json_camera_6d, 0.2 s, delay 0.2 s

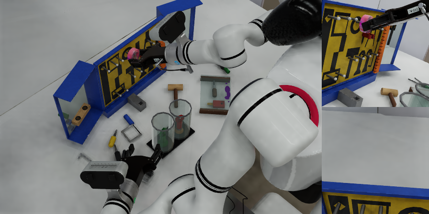R -63 -139 1176, -67 -3 74, 58 -65 50, 38. L -42 108 1069, 24 -53 81, 95 -3 -30, 64. Camera 1050, 0 -60 -80
{"right": {"position": [-0.063, -0.139, 1.176], "rotation": [-0.464, -0.760, -0.455, 0.576, -0.649, 0.496], "gripper": 0.038}, "left": {"position": [-0.042, 0.108, 1.069], "rotation": [-0.184, -0.845, -0.503, 0.952, -0.027, -0.303], "gripper": 0.064}}

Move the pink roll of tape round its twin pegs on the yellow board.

{"right": {"position": [-0.072, -0.140, 1.189], "rotation": [-0.465, -0.759, -0.457, 0.575, -0.651, 0.496], "gripper": 0.000}, "left": {"position": [-0.042, 0.108, 1.069], "rotation": [-0.184, -0.845, -0.503, 0.952, -0.027, -0.303], "gripper": 0.064}}
